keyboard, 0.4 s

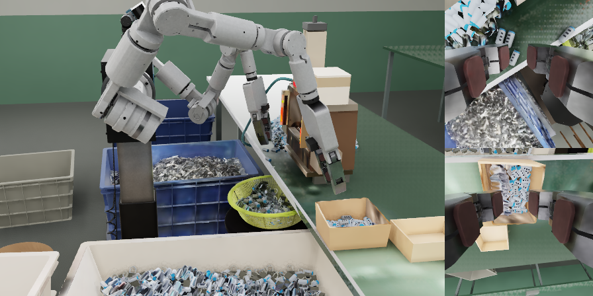R 332 594 1310, 33 93 13, -14 -8 99, 51. L 195 716 2047, 24 97 -6, -41 5 -91, 40. Camera 769, 0 34 94, 100 0 0

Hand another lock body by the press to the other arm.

R> z2 L> d3 f1 s21 k1 q10 j3 x1
